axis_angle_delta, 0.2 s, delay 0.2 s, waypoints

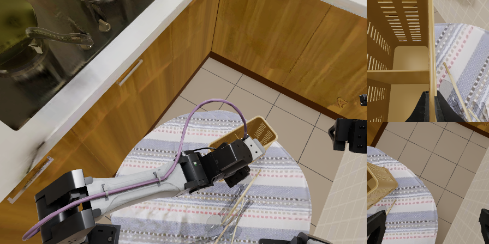R 271 -363 302, 46 -2 -89, -2 -100 2, 90. L 233 -140 147, 38 -59 -71, -82 -57 4, 4. Camera 31 13 854, 40 3 -92, 7 -100 0

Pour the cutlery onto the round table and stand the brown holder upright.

right position: 0.0 0.0 0.0
left position: 0.7 0.6 -0.5; rotation: 0.67 -0.51 0.53 2.9; gripper: 0.0
